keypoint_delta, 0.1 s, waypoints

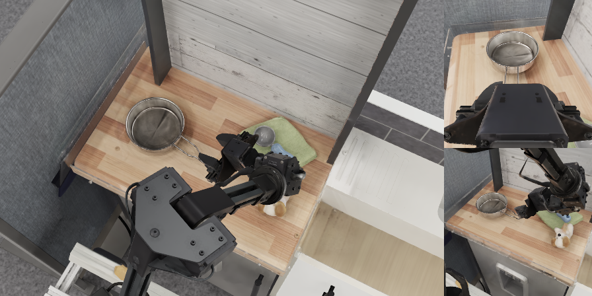R -10 806 333, -64 57 52, 62 -2 79, 37. Camera 874, 0 92 39, 100 0 0

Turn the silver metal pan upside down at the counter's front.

R495526492489475510483476504
